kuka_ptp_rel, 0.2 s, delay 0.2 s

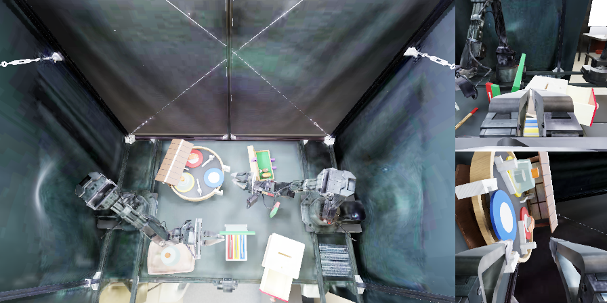R joints -19 8 52 -4 -54 -75, 137 -21 156, 26 96 -13, 24 7 97, 41. L joints -34 -5 44 -54 -48 40, -146 28 259, 2 -100 -9, -100 -2 -1, 0. Camera -221 -1 1245, 42 1 -91, 1 -100 0

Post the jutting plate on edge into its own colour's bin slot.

R: PTP_REL {A1 -0.06, A2 3.09, A3 -0.42, A4 -0.07, A5 -4.31, A6 -2.64}
R: GRIP(41.7)
